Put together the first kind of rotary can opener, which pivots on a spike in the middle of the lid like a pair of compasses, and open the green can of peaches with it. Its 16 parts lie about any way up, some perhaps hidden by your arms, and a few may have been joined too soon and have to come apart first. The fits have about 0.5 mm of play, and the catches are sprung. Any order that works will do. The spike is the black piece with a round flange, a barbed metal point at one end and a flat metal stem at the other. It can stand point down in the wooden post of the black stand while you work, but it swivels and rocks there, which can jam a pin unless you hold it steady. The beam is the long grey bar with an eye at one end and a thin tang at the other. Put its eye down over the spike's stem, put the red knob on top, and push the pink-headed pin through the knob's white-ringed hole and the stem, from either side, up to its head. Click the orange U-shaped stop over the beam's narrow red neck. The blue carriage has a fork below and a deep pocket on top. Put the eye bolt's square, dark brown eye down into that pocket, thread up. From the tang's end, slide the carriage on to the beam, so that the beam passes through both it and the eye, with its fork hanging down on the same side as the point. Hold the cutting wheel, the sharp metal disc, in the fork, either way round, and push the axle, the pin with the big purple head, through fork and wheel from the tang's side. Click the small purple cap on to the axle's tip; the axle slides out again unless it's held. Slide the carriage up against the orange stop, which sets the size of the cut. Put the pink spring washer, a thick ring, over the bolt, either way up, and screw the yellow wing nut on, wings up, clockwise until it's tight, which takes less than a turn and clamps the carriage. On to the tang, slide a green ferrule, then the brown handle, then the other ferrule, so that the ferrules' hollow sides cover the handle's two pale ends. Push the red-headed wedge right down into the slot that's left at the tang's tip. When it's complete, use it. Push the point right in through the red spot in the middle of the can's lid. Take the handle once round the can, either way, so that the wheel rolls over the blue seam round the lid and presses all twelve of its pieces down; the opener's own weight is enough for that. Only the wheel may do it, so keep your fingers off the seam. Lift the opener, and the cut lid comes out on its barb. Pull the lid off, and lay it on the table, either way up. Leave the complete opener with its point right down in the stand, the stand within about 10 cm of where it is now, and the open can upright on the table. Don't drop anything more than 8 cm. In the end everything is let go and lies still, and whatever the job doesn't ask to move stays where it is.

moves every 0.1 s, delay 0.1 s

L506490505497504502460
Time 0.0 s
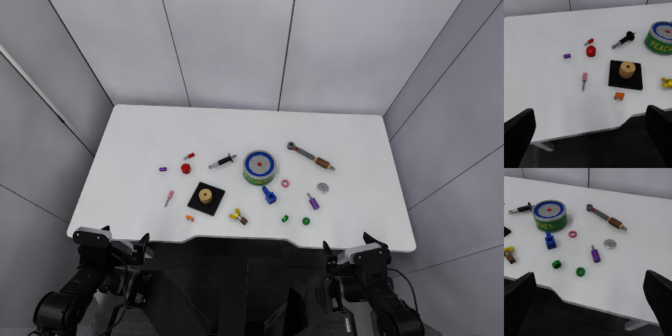C560 R563672299488555583599501513100 L428678304514560579598502481100

L511481509495508503460
L521469521492514505460
L528463530489519505463
L532464542489522505476
L534468549489522504491
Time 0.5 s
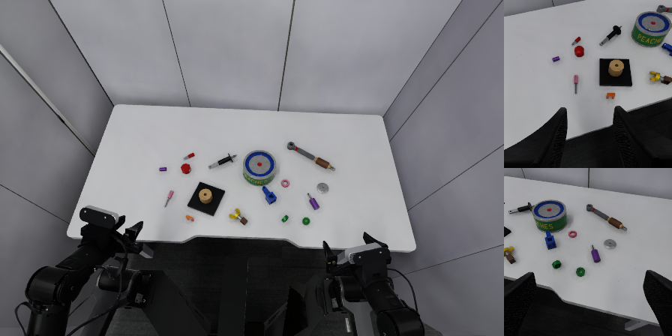C560 R563672299488555583599501513100 L434669309521570569594505467036

L536477557490523503500
L536484562491523502500
L536495567492523500500
L535502571492522499500
L534513572493521498500
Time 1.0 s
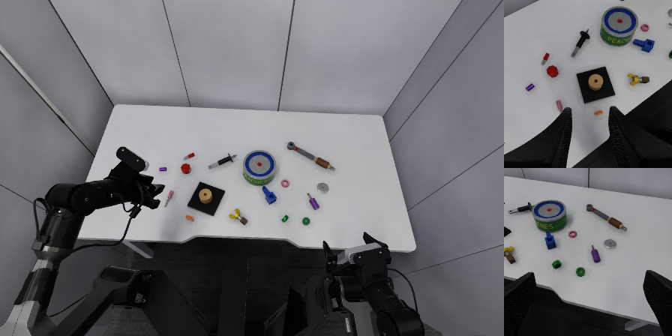C560 R563672299488555583599501513100 L448663331535581547579502438031

L533521572493519497500
L532531569494517496500
L530536566495516495500
L529542562496515494500
L528548559496514494500
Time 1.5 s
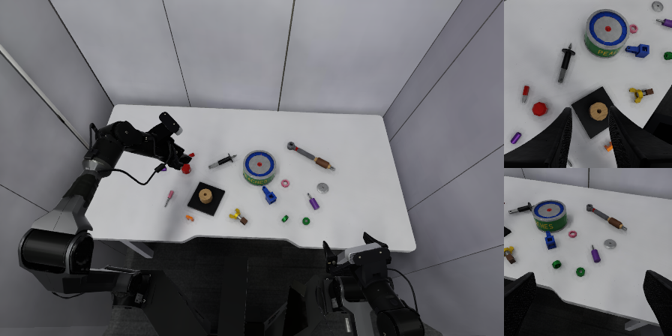C560 R563672299488555583599501513100 L460674356546584527562491422031

L526554554497513493500
L525558550497512493500
L524562543498510493500
L523564539498509493500
L521565533498508493500
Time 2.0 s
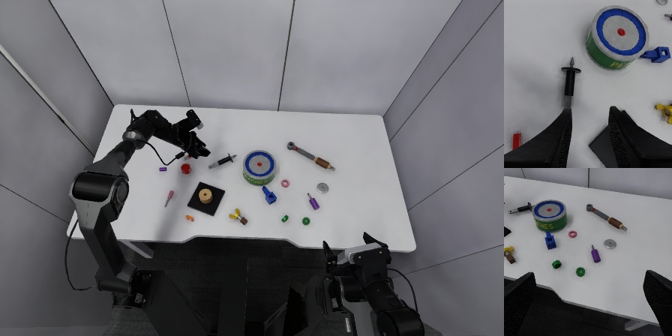C560 R563672299488555583599501513100 L470700377557582511545480413031

L521565528499507494500
L518555520499506495500
L517544514500505496500
L513524508501503496500
L510508503501502497500
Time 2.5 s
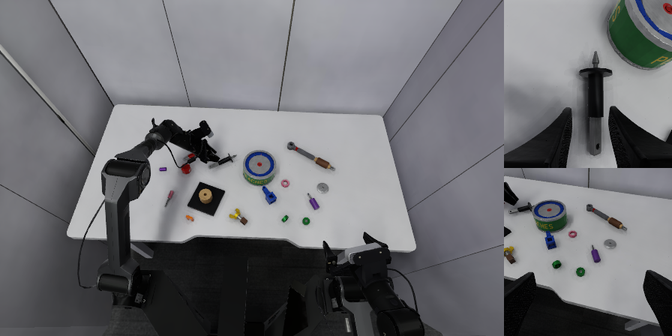C560 R563672299488555583599501513100 L476725386562579504537476410031

L507499502
L506497502
L506498501
L506499500
L506499499
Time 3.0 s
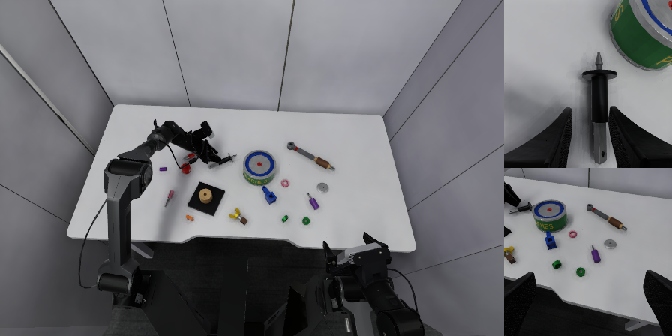C560 R563672299488555583599501513100 L476726387562578504536476410031

L505499500
L505499499
L506499499
L506499499
L505499499
L505499499
L506500499
L506499499
L505499500
L505499499
L506499499
L505500499
L505500499
L505499499
L505499499
L505500499
L505500499
L505499499
L511500497499501498500
L517501494499502497500
L516501494499502497500
L516505496499501497500
L513508498
L512509498
L510507498
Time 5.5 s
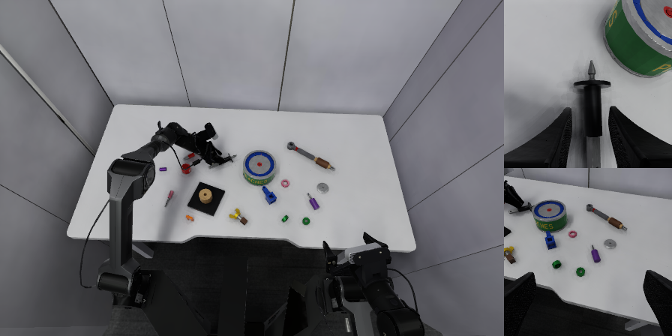C560 R563672299488555583599501513100 L480727386564577504535475410031

L510505499
L510506499
L511507500
L511506500
L509503500
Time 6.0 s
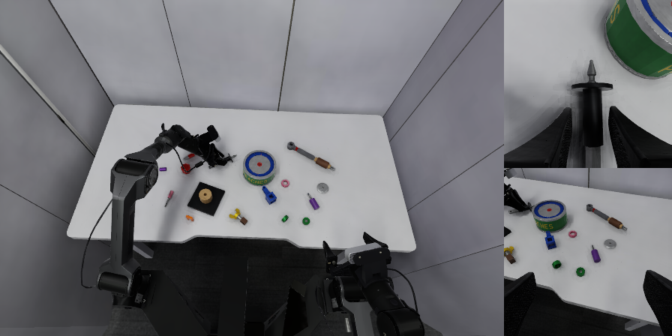C560 R563672299488555583599501513100 L482730386564577503535474410031

L508500500
L506499500
L506499500
L506499500
L506499500
L506499500
L506500499
L506500499
L505500499
L505500499
L505500499
L505500499
L505500499
L505500499
L504499499
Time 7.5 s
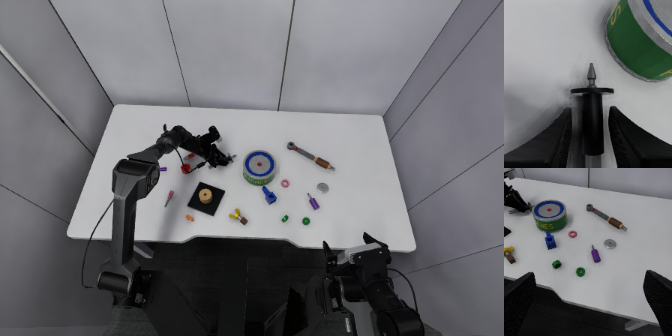C560 R563672299488555583599501513100 L484731386564576503535474410031

L502499500
hold
L501499500500501500469
L501499499500501500469
L501499499500500500483
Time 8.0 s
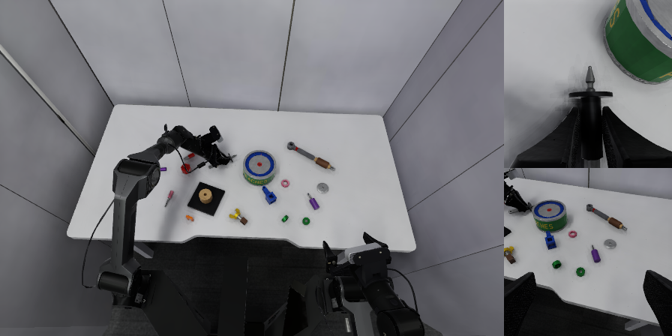C560 R563672299488555583599501513100 L484731386565576503534475410018

L500499499500500500483
L500500499500501500483
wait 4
L500490498
L500481498
L499477496496496499490
L498473495493492498490
L495471491486484495490
L492473485479479494490
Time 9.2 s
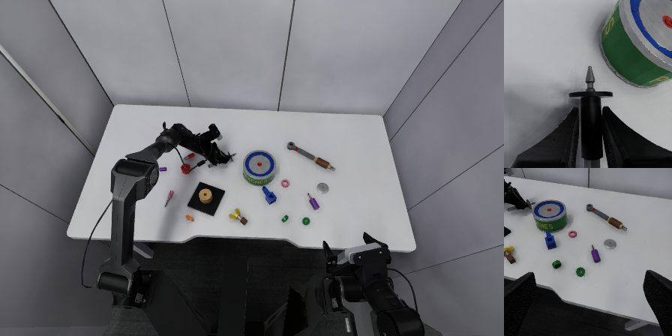C560 R563672299488555583599501513100 L485727385565576502538471412018

L491474482474475492490
L489473483473473492490
L490474483473472492490
L491474482472472492490
L491476482472472492490
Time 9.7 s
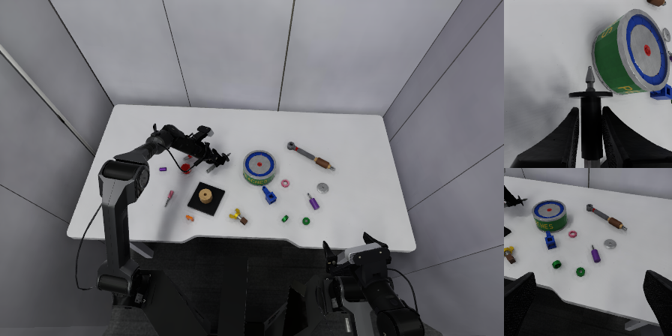C560 R563672299488555583599501513100 L482718379570572500559442444018

L491477482472473491490
L491478481472473491490
L491479481472473491490
L492480481471474491490
L493481481471474491490
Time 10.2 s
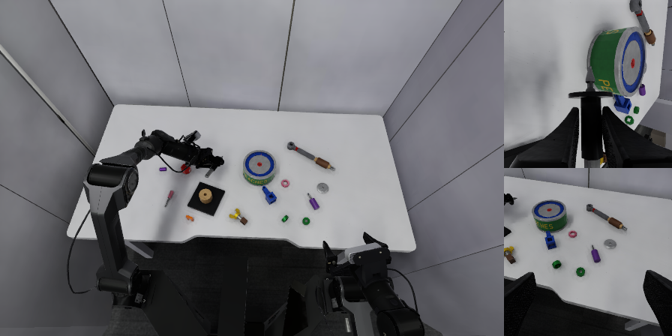C560 R563672299488555583599501513100 L479711374576566500565425494018

L493482481471474491490
L493483480471474491490
L493485480471475491490
L493486480470475491490
L493487480470475491490
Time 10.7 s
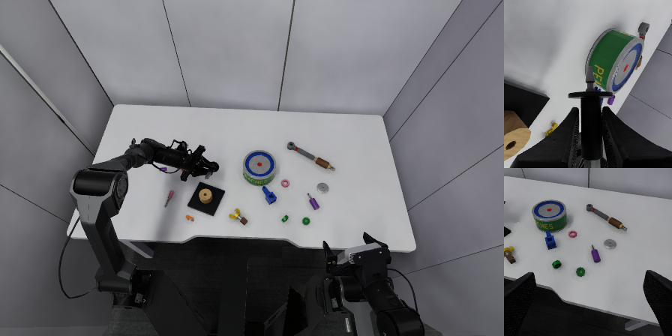C560 R563672299488555583599501513100 L477707369580560503554426541018

L494488480470475490490
L494489480470476490490
L494490480470476490490
L494491480470476490490
L495492480470476489490
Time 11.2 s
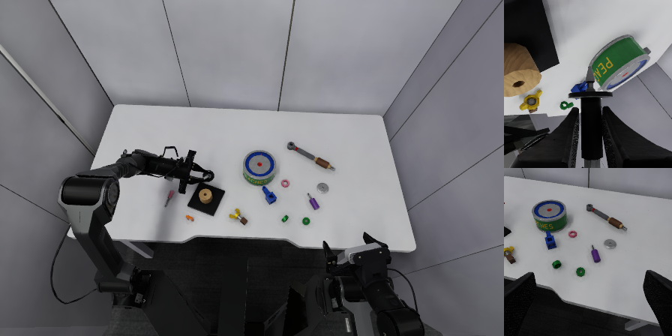C560 R563672299488555583599501513100 L473706362584554508524452584018

L495494480470476489490
L495496480470477489490
L496496483474480491490
L497497486478483492490
L498500490485488494490
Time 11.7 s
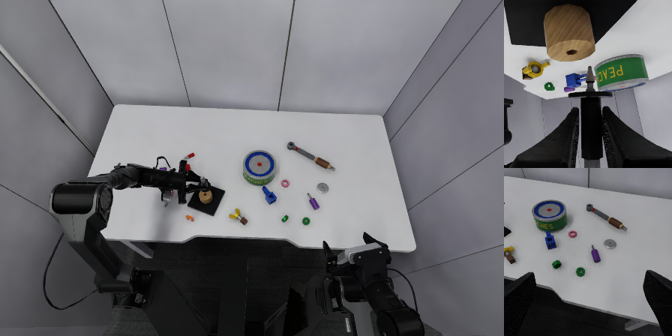C560 R563672299488555583599501513100 L470707356586550513494485599018

L498503494491492496490
L499502497496496497490
L499501499498497498490
L499500499498498499490
L498501498
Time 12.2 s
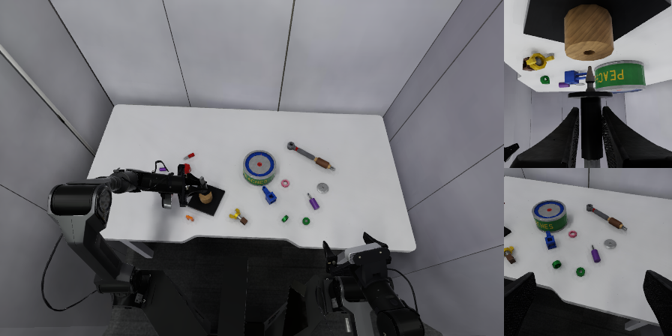C560 R563672299488555583599501513100 L469708354586548516484497599018

L498501498
L499501498
L499501498
L498501498
L498501498
L498501498
L499500497
L499500498
L499500497
L499500498
L499500498
L499500498
L499500498
L499500498
L500500498
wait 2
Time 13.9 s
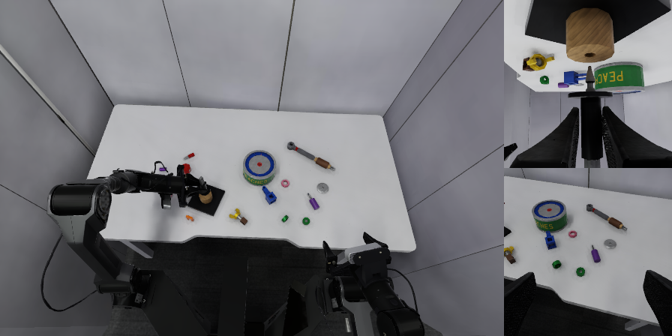C560 R563672299488555583599501513100 L469708354586548516483498598018

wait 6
L500501500
L499502501
L499504501
L499505501
L499504501
L499503501
hold
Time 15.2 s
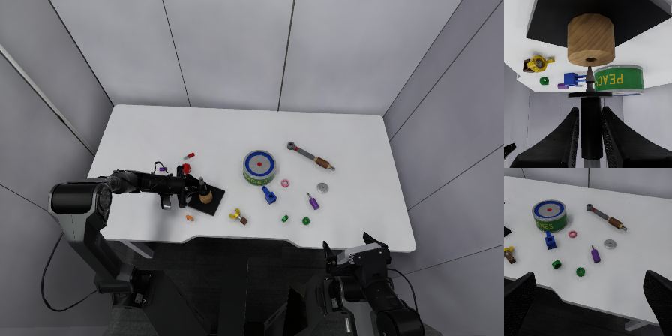C560 R563672299488555583599501513100 L468710354586548516482499598018

hold
hold
hold
hold
hold
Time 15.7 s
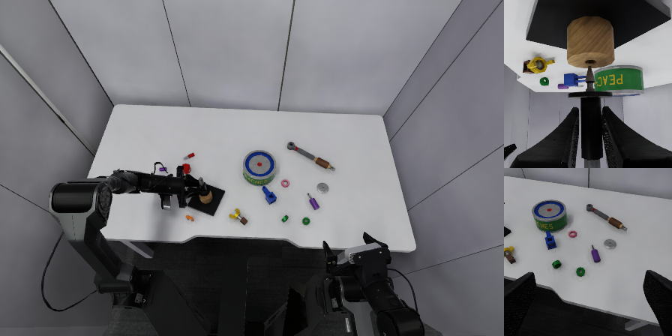C560 R563672299488555583599501513100 L468710354586548516482499598018

hold
hold
L500500501
L500501502
L500501502
L500500502
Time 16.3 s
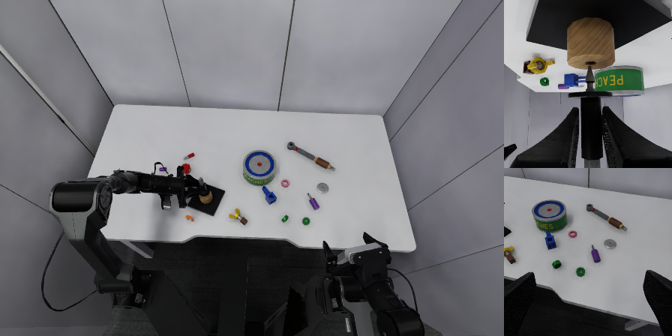C560 R563672299488555583599501513100 L468711354586548516483499598018

L500499502
L500498502
L500499502
L500499502
L500499502
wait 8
L500503500
L500506500
L500506500
L500507500
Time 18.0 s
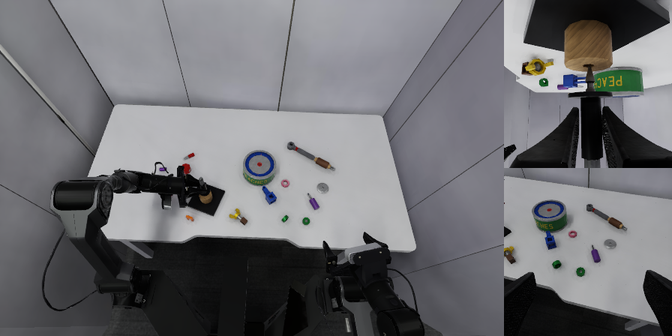C560 R563672299488555583599501513100 L468711354587548516483499598018

L500508500
L500507500
L499508500
L499510500
L499509500
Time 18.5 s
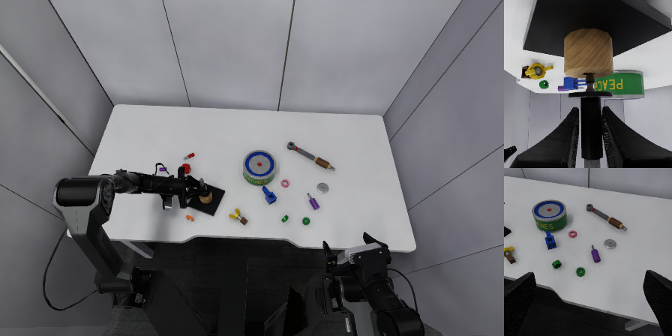C560 R563672299488555583599501513100 L468713354587547515483499599018

L500500500500500500490
L500500500
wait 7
L498500500500499501490
L497500501501499502490
L497502501
L497504500
L497506501
L497507501
L497508501
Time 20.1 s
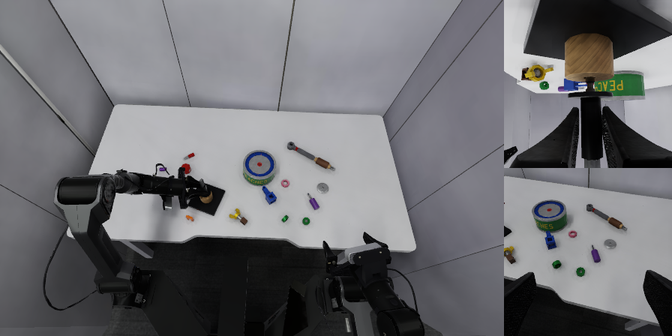C560 R563672299488555583599501513100 L468714354587547515484498599018

L498510502
L499511501
L498511501
L500500500500500500490
L500500500
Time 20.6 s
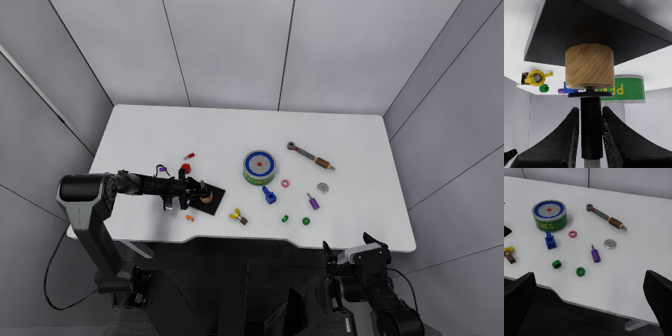C560 R563672299488555583599501513100 L468716354587547515483498599018

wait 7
L498500501500499501490
L497500502501498502490
L497501502
L497503502
L497505502
L496506502
L497507503
L498509503
L498510502
L497510502
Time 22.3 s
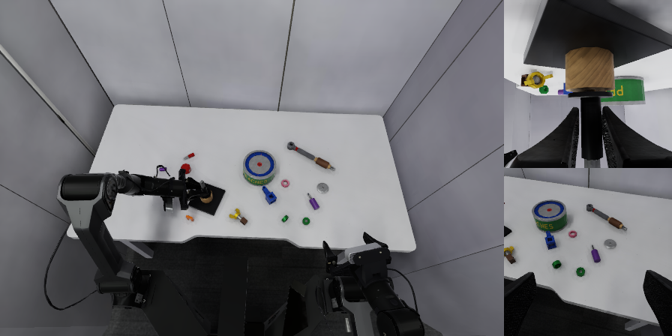C560 R563672299488555583599501513100 L468717354587547516483498599018

L497508502
L497507502
L500500500500500500490
hold
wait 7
R496495512499497501460
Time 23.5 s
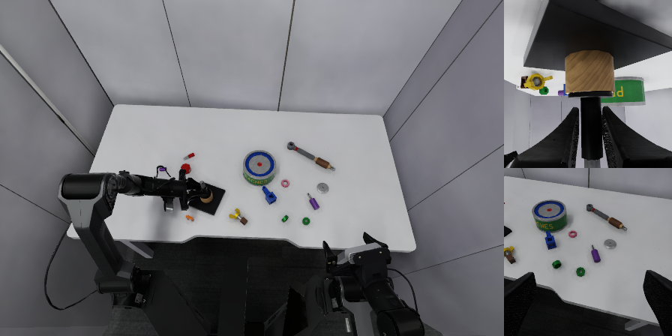C560 R563672299488555583599501513100 L468717355587547516484497599018

R491489524498494501460 L500500499
R480488543497490502460 L500500499500500500523
R471489557497487503471 L500500499500500500523
R459499562497485503484 L500500499500500500518
R451509562497484502495
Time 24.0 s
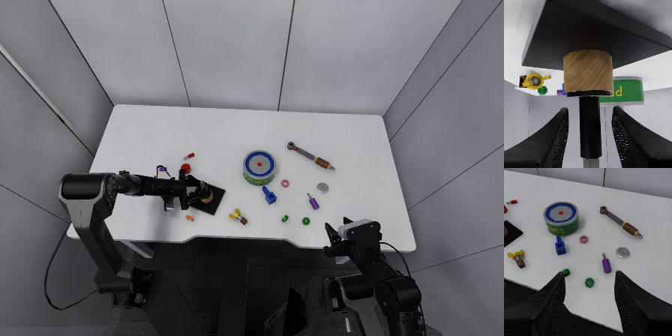C560 R557670312477559577597504525041 L468717355587546516483497598038

R444523553497484501500 L492496496
R441534545496485500500 L485492494
R440543533496486498500 L480488492
R440549525496486498500 L480484490
R440554513497486497500 L488488491
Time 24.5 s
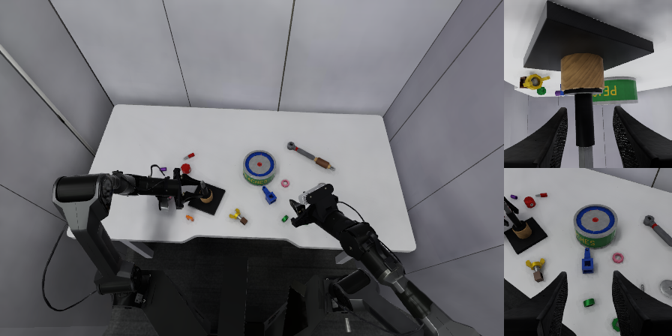C560 R533681331461565565588507546039 L463716355586547518482496598039

R443557506498486496500 L495492492
R446561498499486495500 L500495493
R449562492499486496500 L502495494
R454561486499486496500 L502496495
R458559482500486496500 L502496495
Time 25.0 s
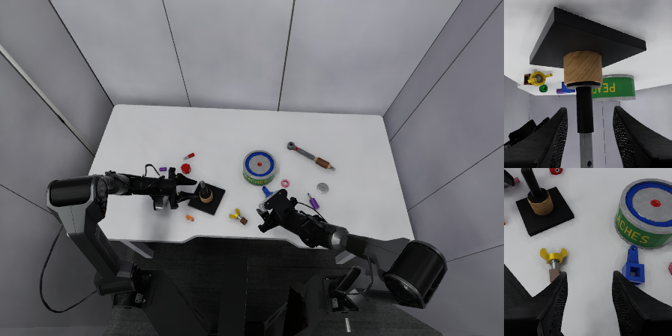C560 R512704332455571554580504560039 L460714355586547518482496598039

R469549484500489496500 L502496494
R476538487501492498500 L502496494
R486521493501495499500 L502496494
R491508498 L502496494
R495502501 L502496494
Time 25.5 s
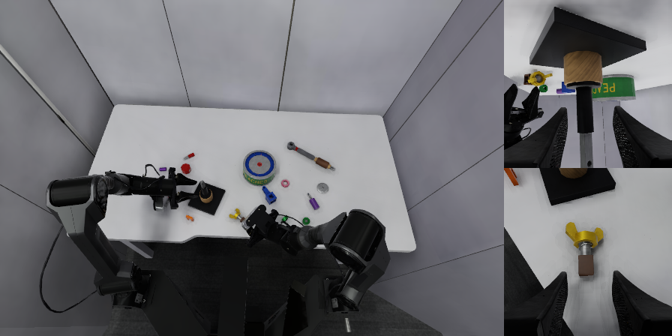C560 R500724325451574546570501572039 L460714354587547517482496598039

R497501502 L502497496
R498501502 L501498498
R498501502
R498501501
R498501501
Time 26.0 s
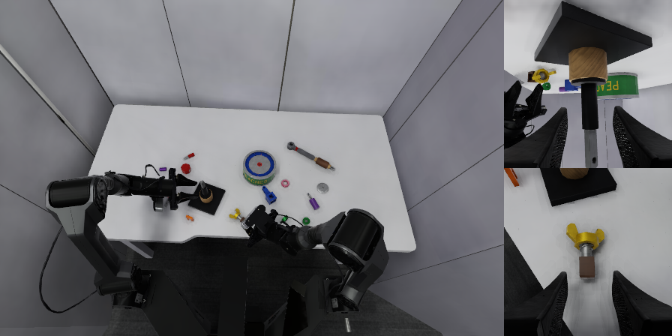C560 R500724326451574546569501572039 L461713353587546516483497599039

R498501501
R498501502
R498501502
R498501501
R498501501
R498501501
R498501501
R498501501
R498501501
R498501501
R498501501
R498501501
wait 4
R497499501501499500500
R495498501502498501500
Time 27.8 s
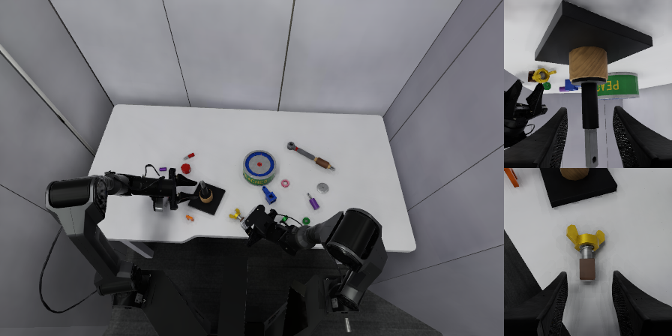C560 R499724326451574547569501572039 L461713353587546516483497599039

R493502503
R493505504
R493507504
R495504503
R496504503
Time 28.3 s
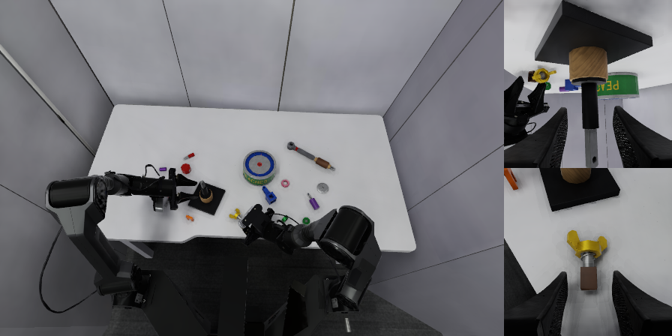C560 R497726327450573547569500573039 L461713353587546516483497599039

R496505503
R495506503
R494505503
R496503502
R498501501
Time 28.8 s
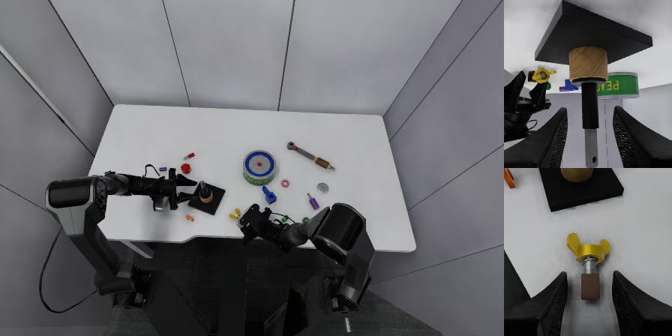C560 R495728329450573547568500573039 L461713353587546516483497599039

hold
hold
hold
R500500500500499500461
R500500500500499500461
R500500500500500500476
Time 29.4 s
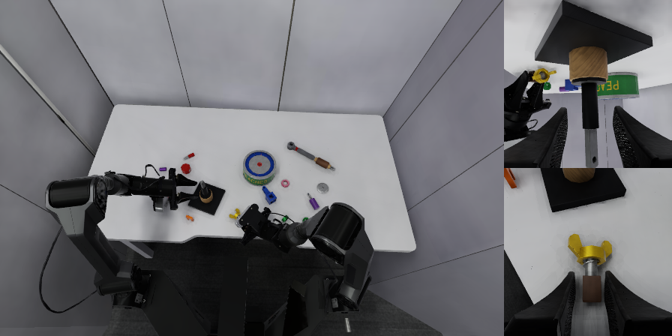C560 R494728328449572547567499574020 L461713353587546516483497599039

R501501500499501500485
R501501501499501500485
R501501501499501500485
hold
hold
